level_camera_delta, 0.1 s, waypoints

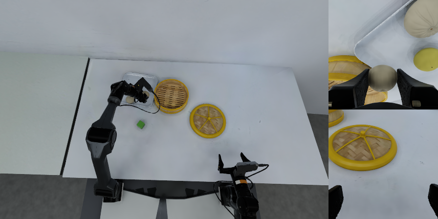R 328 844 100, 0 46 89, 99 -11 6, 100. L -119 874 454, 39 88 29, -64 3 77, 45. Camera 947, 0 92 38, 100 0 0

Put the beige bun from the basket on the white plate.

R500500500 L493544499504505497499
